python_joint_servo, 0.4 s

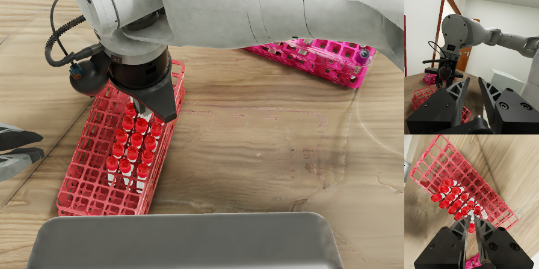R joints 3 -85 -24 -76 25 34 64, 414 57 89, -1 0 -100, 87 49 0, 10. L joints 151 -2 -110 -109 -84 -24 -60, 291 155 243, 22 -98 0, -93 -21 30, 25. Camera 6 -4 842, 44 -2 -90, -1 -100 1
right.servo_j([0.051, -1.477, -0.415, -1.322, 0.429, 0.601, 1.109])
right.gripper.move(0.010)
left.servo_j([2.638, -0.038, -1.918, -1.906, -1.469, -0.416, -1.039])
left.gripper.move(0.025)

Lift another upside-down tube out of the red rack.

right.servo_j([0.063, -1.475, -0.410, -1.327, 0.431, 0.604, 1.115])
right.gripper.move(0.000)
left.gripper.move(0.026)
